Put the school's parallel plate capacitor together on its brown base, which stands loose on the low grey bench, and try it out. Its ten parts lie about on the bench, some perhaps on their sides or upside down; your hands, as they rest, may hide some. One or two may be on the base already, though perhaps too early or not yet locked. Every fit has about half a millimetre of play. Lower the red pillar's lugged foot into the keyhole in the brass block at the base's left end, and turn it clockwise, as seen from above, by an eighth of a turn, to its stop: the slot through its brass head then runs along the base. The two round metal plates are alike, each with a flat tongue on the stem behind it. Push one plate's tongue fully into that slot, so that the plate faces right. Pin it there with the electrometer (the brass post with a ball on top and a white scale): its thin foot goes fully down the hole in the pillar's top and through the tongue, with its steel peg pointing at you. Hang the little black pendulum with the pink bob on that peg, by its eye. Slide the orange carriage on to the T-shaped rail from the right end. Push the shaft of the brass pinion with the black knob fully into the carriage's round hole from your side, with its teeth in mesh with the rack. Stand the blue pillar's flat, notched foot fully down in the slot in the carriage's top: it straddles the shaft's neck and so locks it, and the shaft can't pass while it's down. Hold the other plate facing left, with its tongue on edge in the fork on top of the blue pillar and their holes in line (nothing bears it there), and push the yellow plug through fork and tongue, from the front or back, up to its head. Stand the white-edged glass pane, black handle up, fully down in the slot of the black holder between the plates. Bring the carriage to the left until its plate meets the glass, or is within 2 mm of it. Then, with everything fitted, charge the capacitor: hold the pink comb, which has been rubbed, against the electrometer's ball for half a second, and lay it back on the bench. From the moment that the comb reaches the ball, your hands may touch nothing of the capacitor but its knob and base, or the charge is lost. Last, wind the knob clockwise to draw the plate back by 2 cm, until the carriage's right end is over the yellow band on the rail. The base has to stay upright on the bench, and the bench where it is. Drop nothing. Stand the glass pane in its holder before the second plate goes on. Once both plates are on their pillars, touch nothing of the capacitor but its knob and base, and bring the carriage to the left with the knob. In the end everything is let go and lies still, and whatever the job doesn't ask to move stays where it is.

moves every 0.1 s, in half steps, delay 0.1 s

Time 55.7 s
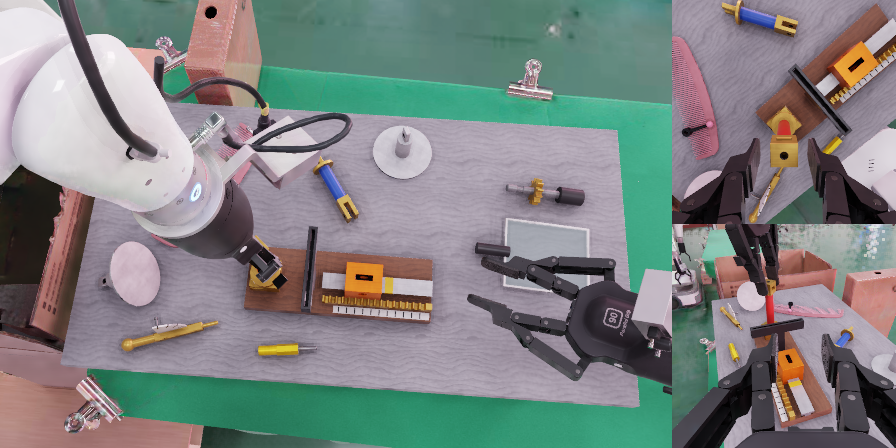C571 R535662290411522541542499591035e616613206 L478676303513598512567500426042e439543254

L500514502
L500506500500500500460
L500502500500500500460
L500502500500500500471
L500502500500500500479
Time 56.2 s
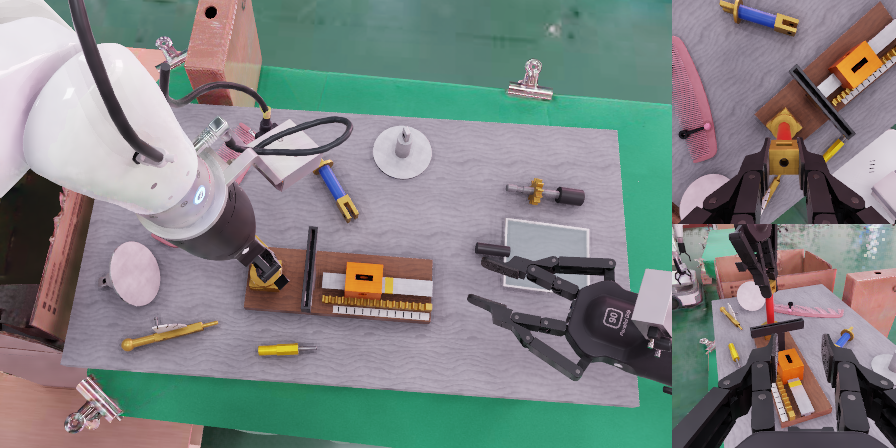C571 R535662290411522541542499591035e616613206 L479678303513598512568500426022e439545255

L500502500500500500479
L500502500500500500479
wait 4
L500500500500516500490
L500500500500530500490
L498502500498532498490
L498502500500532498490
L500502498500532500490
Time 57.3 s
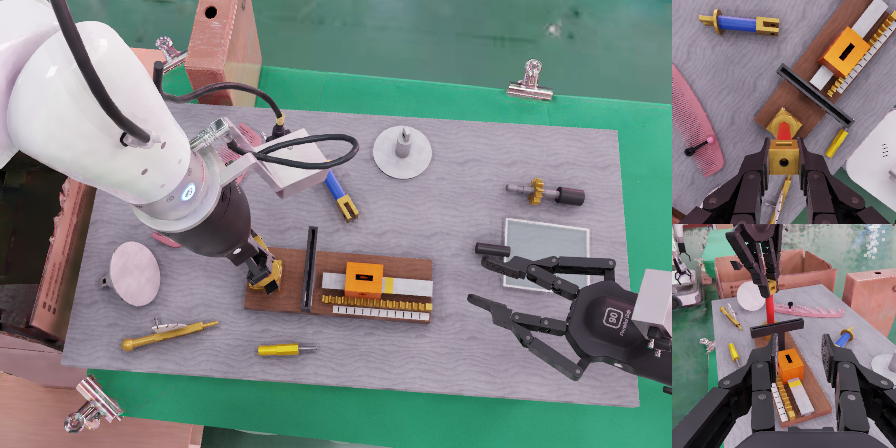C571 R535662290411522541542499591035e616613206 L479678303515598509550500414022e436547257

L500502500500532500490
L500502500500532500490
L498502500498532500490
L498502500498534500490
L498502498500534500490
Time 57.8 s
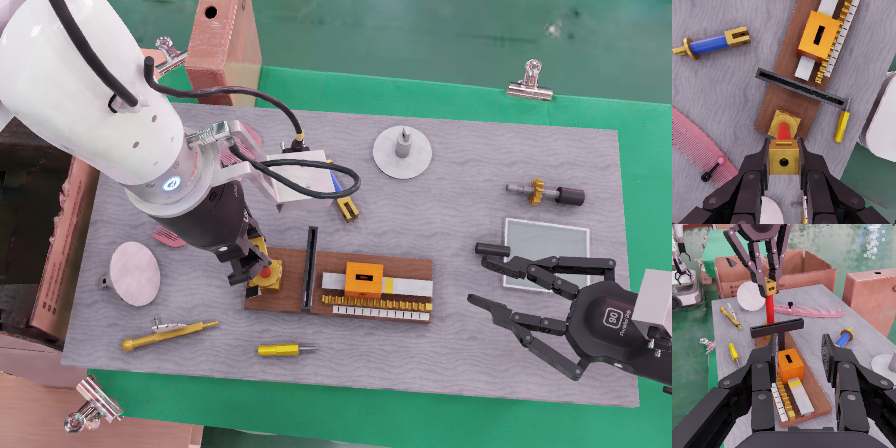C571 R535662290411522541542499591035e616613206 L479678303517598504521500402022e433552260

L500502498500528500490
L500502500500526500490
L498502500500522500490
L500502500500516500490
L500502500500514500490
